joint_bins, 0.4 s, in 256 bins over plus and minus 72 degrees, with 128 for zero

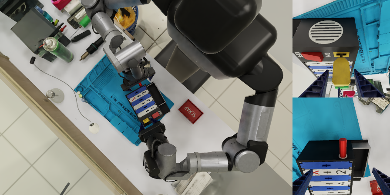R joints -52 -55 42 -133 -71 92 95, 273 -94 126, 4 17 -98, -96 27 0, 103. L joints -68 51 -54 -83 105 75 -23, 384 56 127, -15 -48 -86, 96 -29 -1, 46. Camera 352 21 1051, -6 -5 -100, -69 72 0

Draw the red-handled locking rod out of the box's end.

128 128 128 128 128 128 128 255 127 129 129 128 129 129 128 118
